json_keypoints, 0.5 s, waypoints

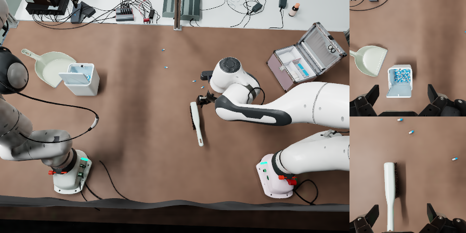R 259 -170 205, 8 1 -100, 13 -99 0, 89. L 592 493 470, 4 2 -100, -1 -100 -2, 90. Camera -214 8 1131, 40 0 -91, 2 -100 1
{"right": {"points": [249.3, -170.8, 324.6, 251.8, -115.9, 204.8, 266.2, -224.2, 205.2]}, "left": {"points": [586.7, 490.7, 589.9, 591.2, 438.3, 468.8, 592.3, 548.3, 471.3]}}

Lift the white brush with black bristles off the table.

{"right": {"points": [134.0, -131.1, 270.0, 137.3, -75.7, 150.4, 151.3, -184.1, 150.5]}}
